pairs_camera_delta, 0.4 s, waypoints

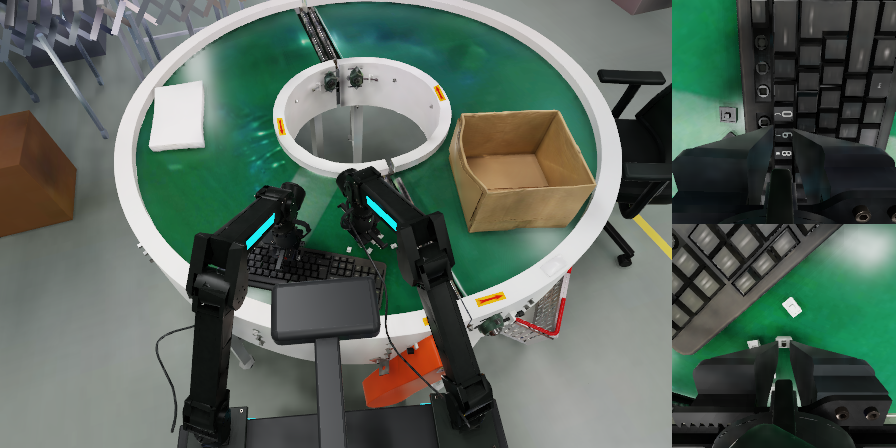R 67 48 1107, 3 57 82, -61 -64 46, 10. L -116 82 1078, 4 53 84, -19 83 -52, 15. Camera 961, -3 -57 -82

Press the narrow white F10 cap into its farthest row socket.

R: position x=+0 y=+3 z=+4 grip=-1 | L: position x=+0 y=+0 z=+0 rotation rx=+0.1 ry=+0.0 rz=+0.0 grip=-15
